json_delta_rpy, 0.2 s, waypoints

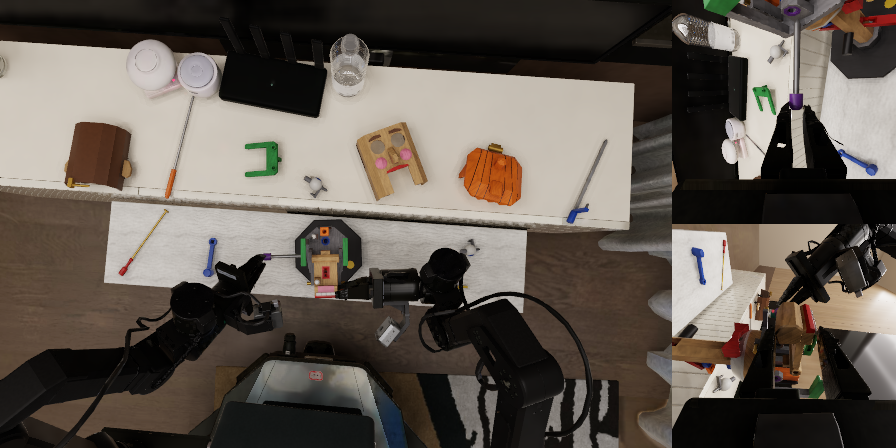R 304 -47 134, -11 99 -1, -11 0 99, 36. L 344 103 122, 67 -42 -62, -70 -7 -71, 12. Camera 384 -34 870, 5 1 -100, 8 -100 -1

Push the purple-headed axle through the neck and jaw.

{"right": {"position": {"x": 6.7, "y": -0.4, "z": -3.3}, "rotation": {"roll": 0.6, "pitch": -0.7, "yaw": 0.3}, "grip": 0.00}, "left": {"position": {"x": -0.1, "y": 0.1, "z": -0.1}, "rotation": {"roll": 0.0, "pitch": 0.1, "yaw": 0.0}, "grip": 0.00}}
